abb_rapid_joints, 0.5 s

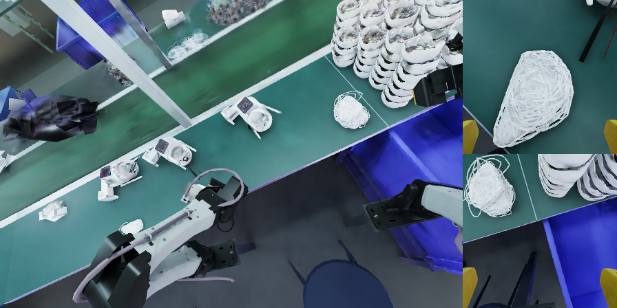R joints -29 65 74 -78 -7 -19, 209 -403 248, 38 -6 -92, -15 -99 0, 93. L joints -48 81 28 -44 -47 -100, 196 275 50, 50 54 -68, 75 -66 2, 93. Camera 6 6 719, 43 18 -89, -22 -93 -29
T_ROB_R: MoveAbsJ [-29.4,64.8,74.2,-78.1,-7.4,-19.4], vmax, fine, tool0;
T_ROB_R: g_MoveTo 93.0;
T_ROB_L: MoveAbsJ [-48.1,81.0,28.5,-43.7,-46.7,-99.7], vmax, fine, tool0;
T_ROB_L: g_MoveTo 92.8;

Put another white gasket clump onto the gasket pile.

T_ROB_R: g_MoveTo 94.0;
T_ROB_L: MoveAbsJ [-38.5,82.7,22.7,-26.6,-47.1,-84.1], vmax, fine, tool0;
T_ROB_L: g_MoveTo 94.0;
